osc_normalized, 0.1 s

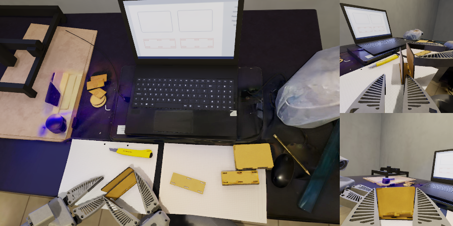R 458 165 73, 68 73 6, 73 -68 6, 98. L 456 242 19, 69 -64 -33, -69 -72 -5, 50. Camera 377 -95 812, 39 20 -90, 15 -98 -15

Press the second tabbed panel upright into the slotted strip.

[-0.001, 0.002, -0.010, 0.000, 0.000, 0.000, -0.57, 0.000, 0.000, 0.000, 0.000, 0.000, 0.000, 0.16]
